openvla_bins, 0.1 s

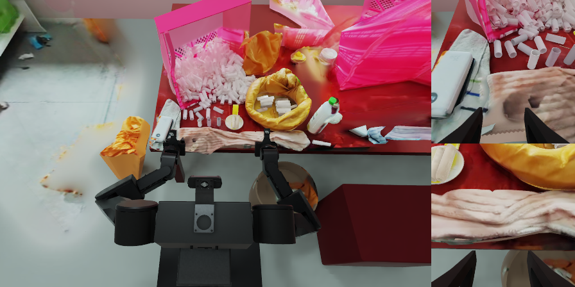R 237 7 1256, 1 -28 96, 100 0 -1, 49. L -184 -22 1231, 9 -54 83, 99 9 -5, 40. Camera 1198, 0 -48 -88

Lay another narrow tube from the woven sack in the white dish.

126 127 124 130 128 128 126 128 128 128 128 128 128 103
